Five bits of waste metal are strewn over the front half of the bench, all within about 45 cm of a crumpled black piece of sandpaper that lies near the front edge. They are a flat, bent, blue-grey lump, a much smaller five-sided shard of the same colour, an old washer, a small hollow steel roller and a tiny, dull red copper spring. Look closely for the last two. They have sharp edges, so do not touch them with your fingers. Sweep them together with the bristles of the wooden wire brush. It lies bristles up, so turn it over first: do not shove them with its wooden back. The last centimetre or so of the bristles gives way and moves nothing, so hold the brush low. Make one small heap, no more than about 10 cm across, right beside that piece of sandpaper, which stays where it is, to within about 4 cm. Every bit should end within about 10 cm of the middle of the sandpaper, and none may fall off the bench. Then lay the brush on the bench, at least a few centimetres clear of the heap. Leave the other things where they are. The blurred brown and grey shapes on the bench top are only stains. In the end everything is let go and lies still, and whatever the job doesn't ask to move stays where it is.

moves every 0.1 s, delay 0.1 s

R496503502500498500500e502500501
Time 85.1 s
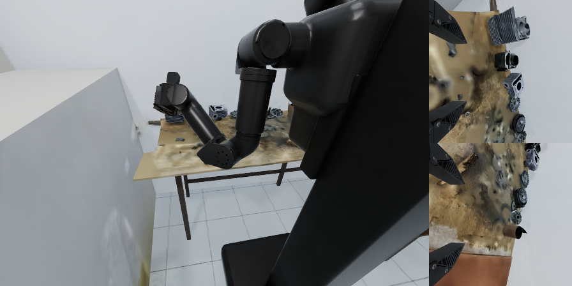C534 R684587459460561569586500550103e668565344 L463588451519559578597498477103e516581358

R484513508500491498500e508500505
R468527513499482497500e516499511
R451540511497474496500e522499515
R441550503496469495500e524498518
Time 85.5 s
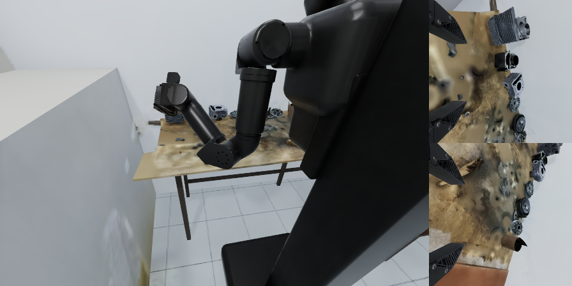C534 R676595463451563561576497565103e672564347 L463588451519559578597498477103e516581358

R436557491495466495500e524496519
R439560477494466495500e523495518
R448555467494468495500e520495516
R462545465494475497500e516495513
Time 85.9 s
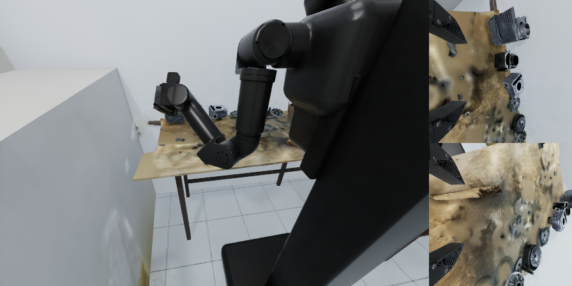C534 R654614460437569534543496590103e680563353 L463588451519559578597498477103e516581358

R478528475496484498500e510497508
R492512488498494499500e504499503
R499503498
hold
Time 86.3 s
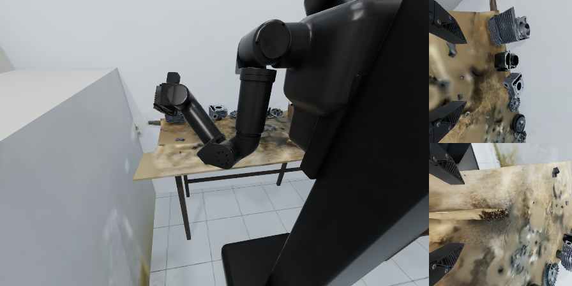C534 R644626450433573514520500598103e684562357 L463588451519559578597498477103e516581358

hold
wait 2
R499505500500498500486 L506499499503504505488
R499510501500498500486 L511499498507508509488
R500513501500498500474 L514501495507509510490e510497471
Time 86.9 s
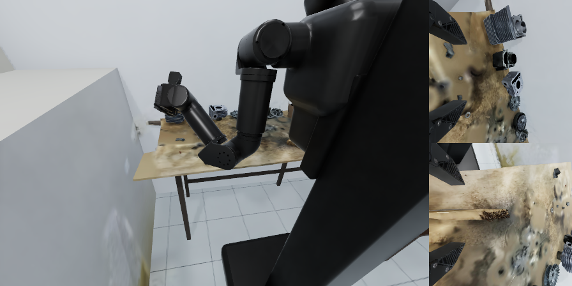C534 R644628449433573513519500598098e684562358 L464587452520557580596505473099e517581357

R501513501500498500480 L513502494507509510500e505494466
R501513502500497500474 L514503493506510512500
R500513502500497499482 L513504494506509511500
R500510501500499499472 L513503494506509510500e499490470
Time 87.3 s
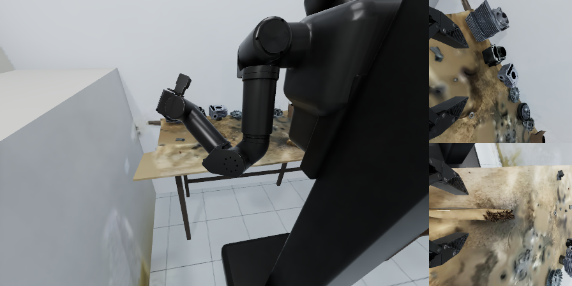C534 R644633450432573511516500599069e685563361 L470586451523551583589524461092e520579347

R500506500500500500479 L512502495507509510500e493487466
R500503500500500500460 L514505493505510511500
R500502500500500500460 L515504494506510510500
R500501500500500500460 L515501496507510510500e489487477
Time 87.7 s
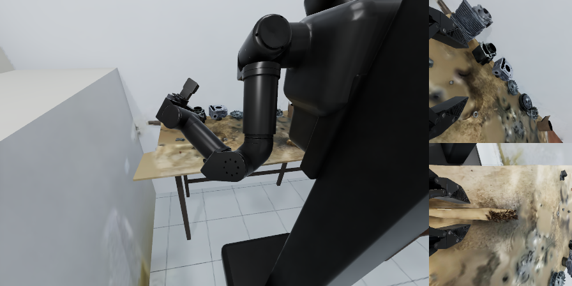C534 R644635450432573511515500599032e685563362 L476586450526546585578542453092e520575337

R500501500500500500475 L514502496507510511500e484484474
R500501500500500500477 L515505494505511512500
R500500500500500500477 L515504495506510511500
R500497500499500500477 L514501497507509510500e483487485
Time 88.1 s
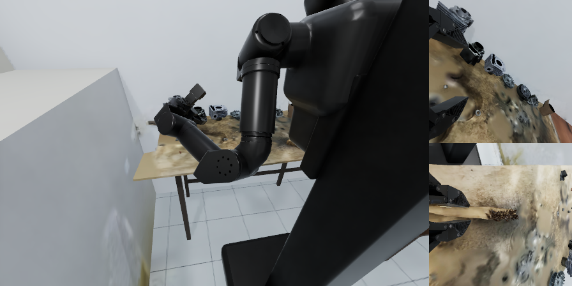C534 R644635450432573511515499599024e685564362 L482585448532541586562559449092e515571330

R500494500 L513501497507510510500e479485484
R500491500 L515503494505511511500
R501490501 L514502496506510511500
R501490501 L514500497507510511500e486493497
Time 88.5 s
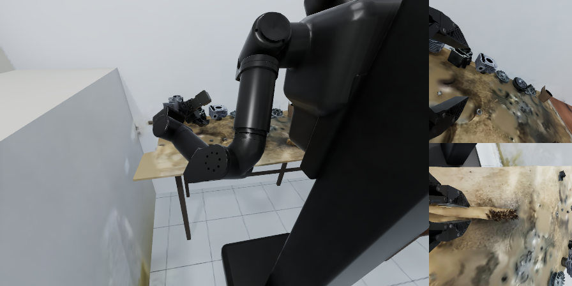C534 R644633450432573510515501599024e685563362 L487585447538537585544573449092e510568327

R500490501 L513499498508510511500e484493498
R500490501 L514500496507510511500
R501490501 L514500497507510511500
R501490501 L513498499507510511500
